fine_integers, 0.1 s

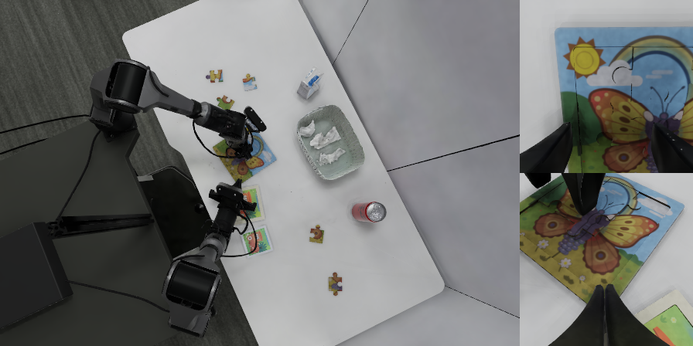R 253 -21 16, 53 60 -60, 75 -66 0, 0. L 301 96 25, 0 1 -100, 18 -98 -1, 59. Camera 275 -124 1032, 5 10 -99, 91 -40 1
25345,-2109,1589,-22963,-10457,-11486,0,30067,9558,2482,-31179,-2908,58,5920

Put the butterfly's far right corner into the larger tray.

25346,-2109,1590,-22963,-10456,-11487,0,31053,10884,4391,-31425,-290,-250,5520
